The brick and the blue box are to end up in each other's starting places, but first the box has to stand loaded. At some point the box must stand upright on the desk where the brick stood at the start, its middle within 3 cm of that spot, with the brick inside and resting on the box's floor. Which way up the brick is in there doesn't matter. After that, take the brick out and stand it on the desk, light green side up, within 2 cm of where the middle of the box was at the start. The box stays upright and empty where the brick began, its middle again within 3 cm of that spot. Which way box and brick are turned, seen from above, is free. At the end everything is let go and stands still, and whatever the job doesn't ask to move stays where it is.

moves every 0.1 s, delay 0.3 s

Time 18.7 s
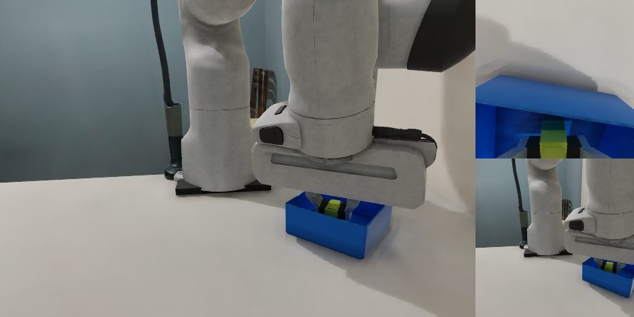C518 R532551347515595527413500549015e535402392

R498508498
R496506497
R496505498
R498502498
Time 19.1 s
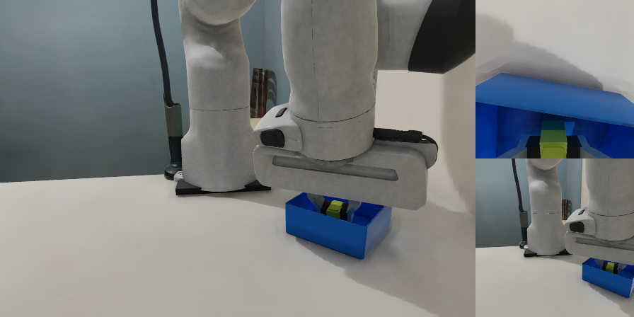C518 R533552347517595527413502550015e537404392

hold
hold
R500500500
hold
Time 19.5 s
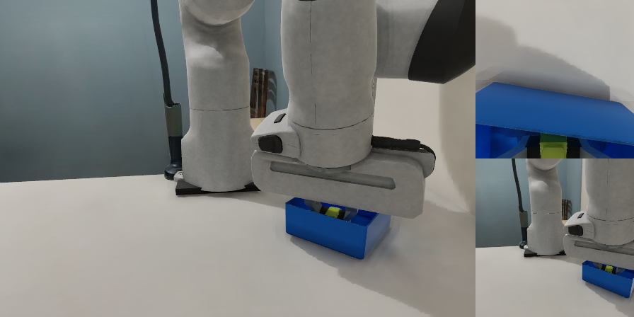C518 R532553347515595527413500550015e541406393

hold
R500499500
R500498501
R500498501
R500498501500500500524
R500498501500500500524
R500498501500500500521
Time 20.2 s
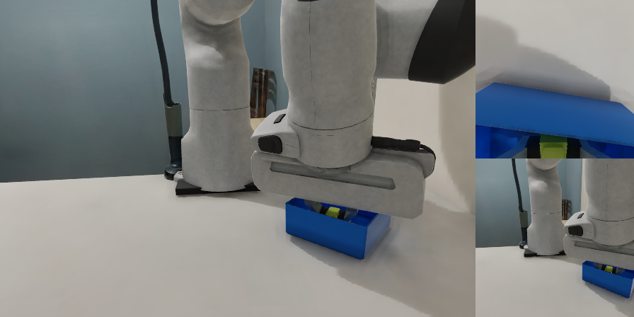C518 R532553347516595527413500550015e541406393

R500498501
R500498501
R500498501
R500498501
